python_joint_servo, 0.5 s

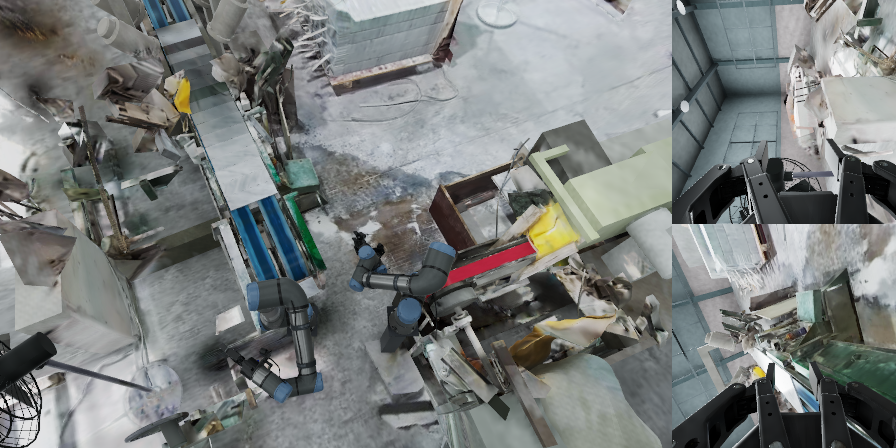R joints -24 -87 -133 -170 -51 -52, 438 -15 453, 84 36 -40, -47 14 -87, 39. L joints 100 -92 -113 25 -45 90, -239 555 831, 57 82 0, -1 1 -100, 60. Camera -584 147 2627, 45 -2 -89, -1 -100 2
right.servo_j([-0.417, -1.526, -2.319, -2.972, -0.891, -0.913])
right.gripper.move(0.039)
left.servo_j([1.744, -1.609, -1.974, 0.434, -0.786, 1.573])
left.gripper.move(0.060)

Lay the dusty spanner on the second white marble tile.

right.servo_j([-0.774, -1.554, -2.175, -3.448, -0.896, -0.494])
right.gripper.move(0.038)
